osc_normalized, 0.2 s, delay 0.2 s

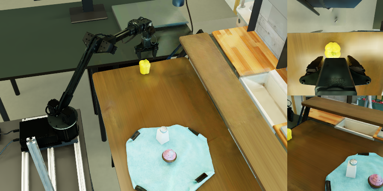R 364 296 94, 1 1 -100, 100 0 1, 55. Camera 76 -806 1030, 17 68 -72, 97 -24 0

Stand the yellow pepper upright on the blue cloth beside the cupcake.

[-0.033, 0.020, -0.064, 0.000, 0.000, 0.000, -1.00]
